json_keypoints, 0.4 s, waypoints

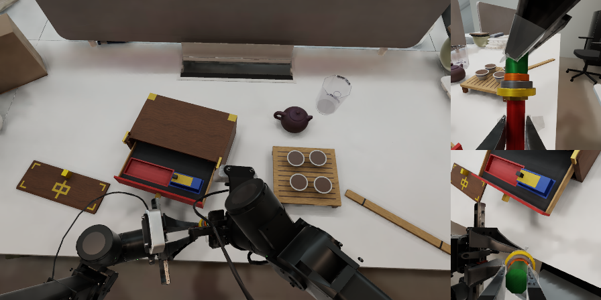R 271 19 198, 30 53 -79, 24 -85 -47, 20. L 262 59 138, 28 -96 -4, -96 -28 1, 16. Camera 154 -3 750, 44 2 -90, 5 -100 0
{"right": {"points": [234.8, -44.2, 293.6, 266.6, 35.8, 207.8, 276.0, 2.1, 189.0]}, "left": {"points": [228.5, 174.0, 142.7, 244.5, 53.8, 138.5, 279.0, 63.8, 138.1]}}

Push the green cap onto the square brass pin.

{"right": {"points": [234.2, -45.3, 296.2, 267.7, 25.9, 205.0, 272.2, 8.9, 195.6]}, "left": {"points": [228.0, 172.9, 144.1, 250.7, 54.7, 140.3, 269.9, 60.1, 140.3]}}
